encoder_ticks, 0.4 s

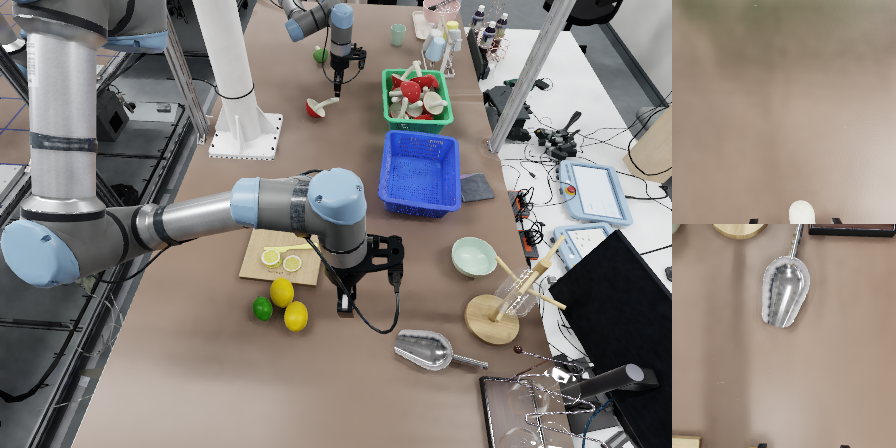R joints 101 -96 110 -107 131 -8, 434 -835 332, 10 -6 -99, -1 -100 5, 52. L joints -29 -119 -110 -81 -110 -66, 356 174 112, -4 4 -100, -5 -100 -4, 52. Camera 420 -1130 1011, -3 57 -82, 100 6 1
3194,961,3305,835,3544,1953,52,1724,696,794,1132,792,1297,52

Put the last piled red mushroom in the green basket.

3194,961,3305,835,3544,1953,52,1782,733,734,1106,847,1101,52
